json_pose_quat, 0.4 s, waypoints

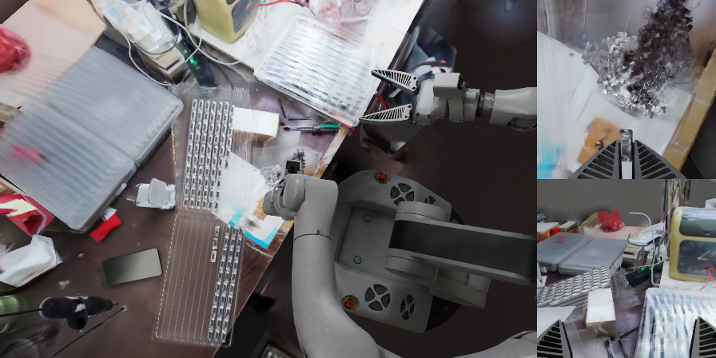R 339 -251 227, 93 1 -36, 0 -100 -4, 118. L 483 44 53, 15 -7 -99, -98 -18 -13, 10. Camera 448 220 1153, 7 -21 -97, -96 -29 0
{"right": {"position": [0.339, -0.251, 0.227], "rotation": [0.015, -0.825, 0.010, -0.565], "gripper": 0.118}, "left": {"position": [0.483, 0.044, 0.053], "rotation": [0.020, -0.763, 0.641, -0.079], "gripper": 0.010}}

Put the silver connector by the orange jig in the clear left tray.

{"left": {"position": [0.562, 0.185, 0.090], "rotation": [-0.001, -0.768, 0.638, -0.057], "gripper": 0.000}}
